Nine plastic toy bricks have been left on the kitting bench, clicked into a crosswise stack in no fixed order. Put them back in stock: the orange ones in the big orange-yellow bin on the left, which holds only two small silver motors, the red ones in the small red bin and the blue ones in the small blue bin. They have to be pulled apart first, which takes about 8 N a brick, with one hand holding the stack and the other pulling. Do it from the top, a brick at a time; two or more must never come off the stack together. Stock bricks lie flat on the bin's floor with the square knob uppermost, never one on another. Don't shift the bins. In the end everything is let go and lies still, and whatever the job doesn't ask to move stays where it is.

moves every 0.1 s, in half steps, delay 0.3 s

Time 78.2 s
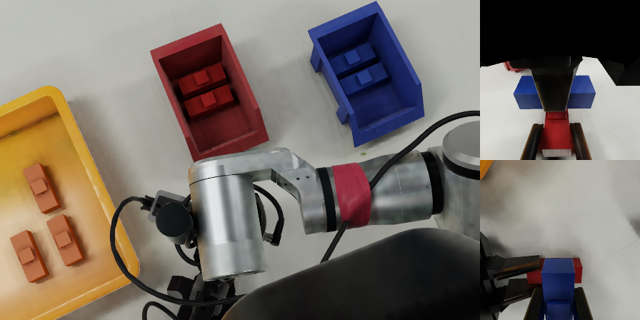C578 R497737273501600500533499595026e559666278 L495745267531529591595500468026e465680167

R498500495
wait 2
R511486511502516501490 L498502499497500501517
R523472524504532501490 L498502499497500501517
R548472548505556504490 L502494501503500499512
R562474562506576507490 L505490504
R572478570506584507490 L501496503
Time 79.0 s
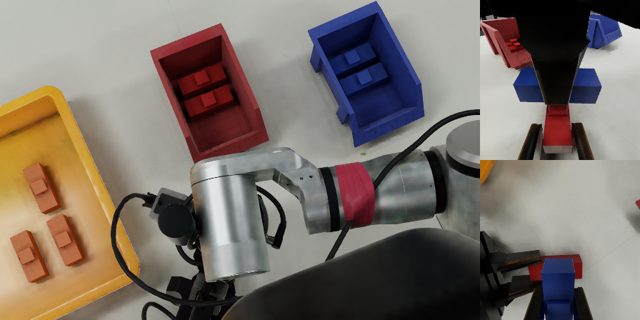C578 R498734274500600501540499592026e562666278 L494746267531531590595500468034e465680167

R571478568505584508490
R574484569505584508490 L495498485
R572486570505584510490e571492493 L489498468
R572486568502584511490e569490492 L487496456
R572482570503584514490 L484488458
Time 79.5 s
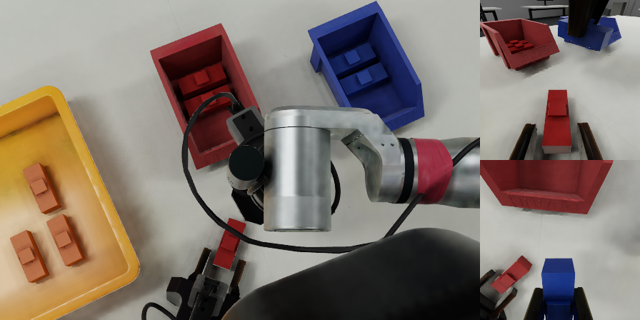C578 R513728289496600508591500542026e579666278 L495745266531529591595500468041e465680166

R572478568502584516490 L485476462e476478463
R572474568502582516490 L486470465e474474460
R571480568502582518490 L492472469
R569488565499582519490 L493478474
R566504557498572516490 L495488485
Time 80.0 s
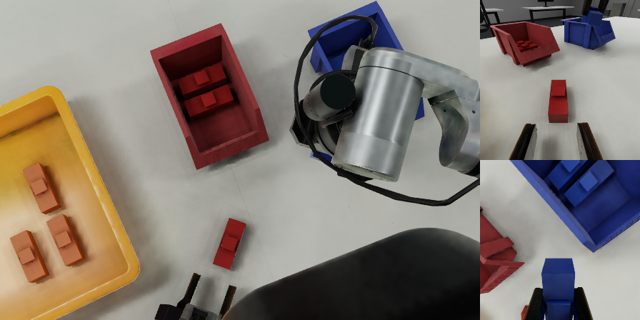C578 R530722307492598515593513465026e595665274 L491742257531529591595500468041e461676159

R556514549499560515490 L498498495
R540514535499542508490
R527512523500530506490
R513508511500516504490
R508504501
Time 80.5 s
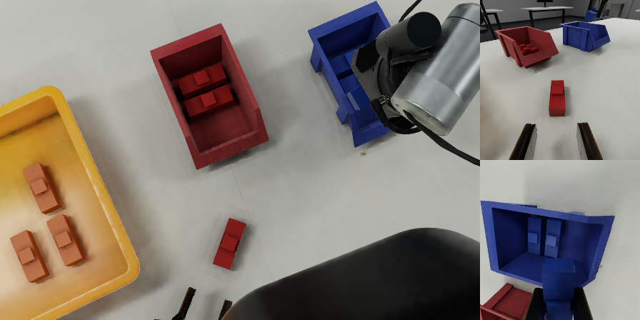C578 R545721323488597522550525417026e602666269 L490738253531529590595500468041e459672154

R504502500
R504502500
R504502500
hold
hold
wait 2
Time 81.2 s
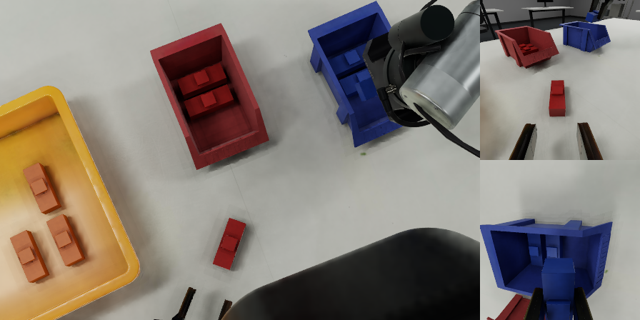C578 R547722325488597523541526413026e602667267 L490738253531529590595500468041e459672154

R500526500
R500550500
R503572493
R502578494
R500570494
R500556496
R499536497
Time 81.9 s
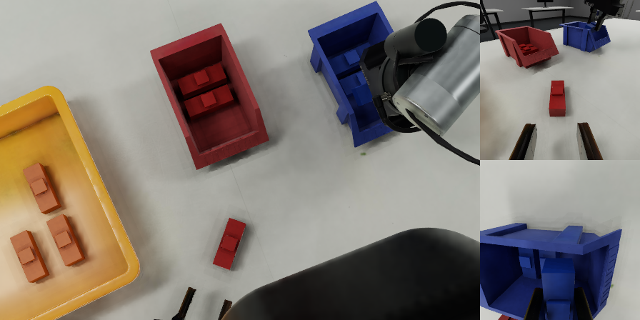C578 R547733326488596524541527413026e601669265 L490738253531529591595500468041e459672154

R499522497
R498512499
R498508499
R498504499500498500514
R498502499500498500507
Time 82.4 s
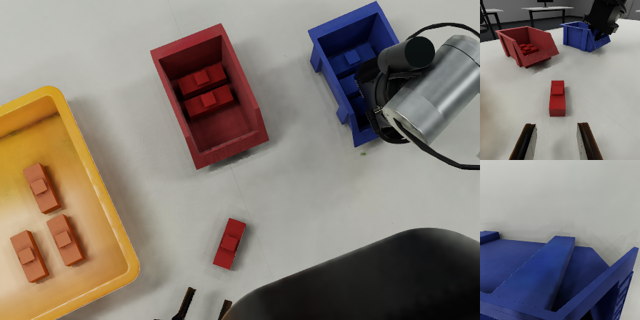C578 R548744325488597523541526412026e598672263 L490738253531529591595500468041e459672154

hold
hold
hold
hold
hold
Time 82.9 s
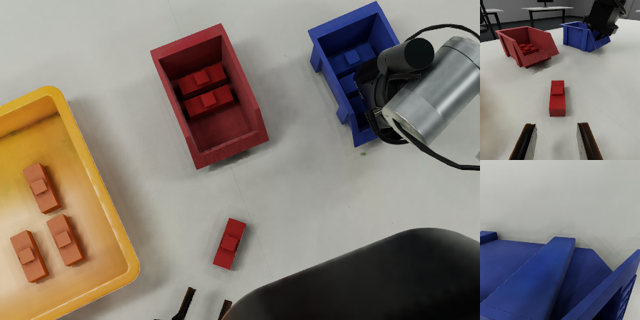C578 R547744325488597523541526413033e598672263 L490738253531529591595500468041e459672154

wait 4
R499482502
R499464504
R498434506
R499416504
R477418481500490496510
R454426457497480492510
R428462432493470491505
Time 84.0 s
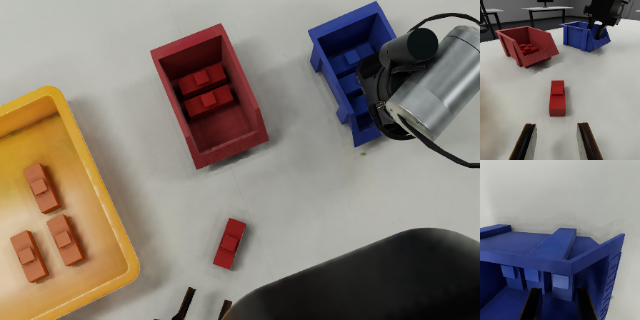C578 R547735324488597522541525413032e599670265 L490738253531529591595500468041e459672154

R414494418492464488500
R406518411491462490500
R407524413492462493500
R412526411493462491500
R409524412493462491500
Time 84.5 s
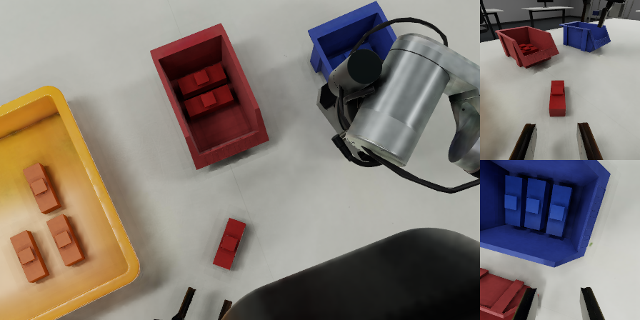C578 R532725308493599514563515424042e593670269 L490738253531529591595500468041e459672154

R409524412490462492500
R411526413491462495500e421500504
R424524424493466495500e431494506
R434520436493472495500
R451512455494480498500
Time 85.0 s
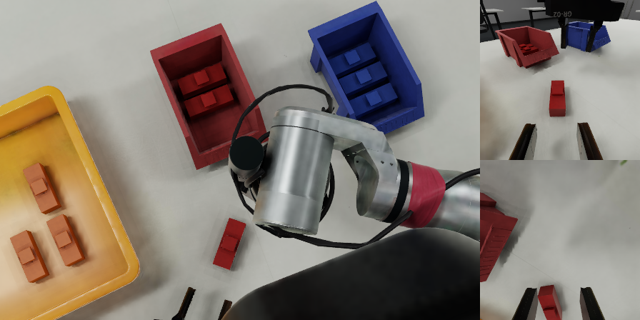C578 R509732285497600504586504450042e574674269 L490738253531529591595500468041e459672154

R465506468496486499500
R484504485500494500500e484488513
R493500495e496490516
R502500505
hold
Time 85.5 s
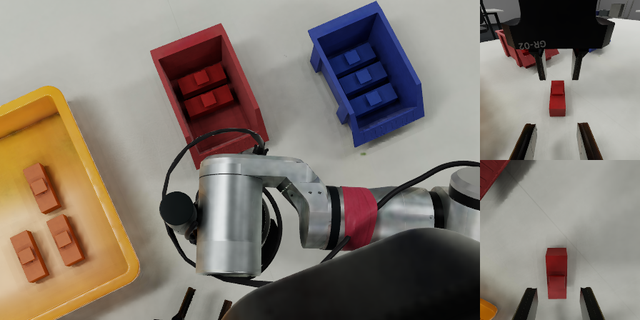C578 R496737272500600499595500467042e561673268 L490738253531529591595500468041e459672154

hold
R497518497
R496536494
R500542494
R501538496e495496502
R503526497e495494509
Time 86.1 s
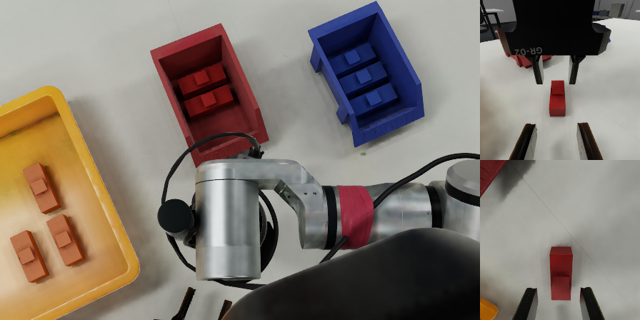C578 R495739272499600500595501468042e560672270 L490738253531529591595500468041e459672154

R503514503
R501510503
R502506501
R500502500500500500467
R500502500500500500467
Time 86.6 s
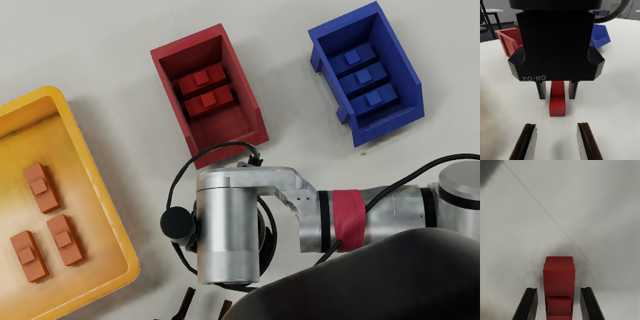C578 R495746271499600500595500468042e559672269 L490738253531529591595500468041e459672154

R500502500501500498481
R500502500501500498484
R501502498500500500484
R503502499500500500484
hold
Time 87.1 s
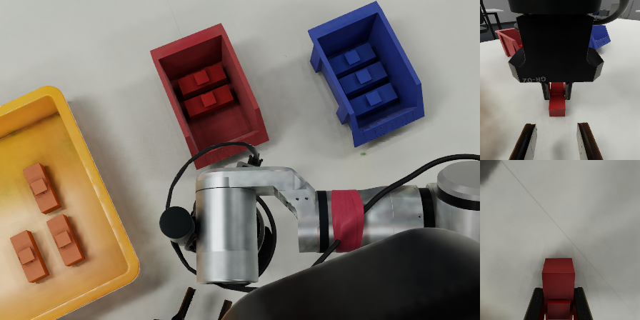C578 R495746271500600500595500468026e559672270 L490738253531529591595500468041e459672154

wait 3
R500474504500494500490
R501448509500486500490
R493436534506448502490
R494440555511414504490
R497440565515406501490
R495438564515404499490
